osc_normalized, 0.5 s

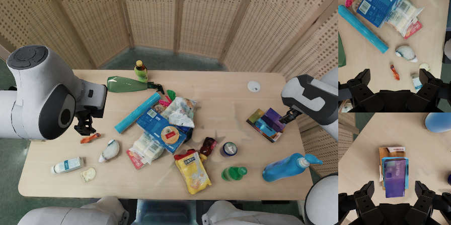R 419 -501 198, 1 0 -100, -70 72 -1, 72. L 330 252 324, 0 0 -100, -100 0 0, 85. Camera 119 -13 920, 37 2 -93, 4 -100 0

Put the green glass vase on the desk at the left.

[-0.002, 0.000, 0.009, 0.000, 0.000, 0.000, -0.70, 0.056, -0.004, -0.034, -0.016, -0.005, 0.001, -1.00]
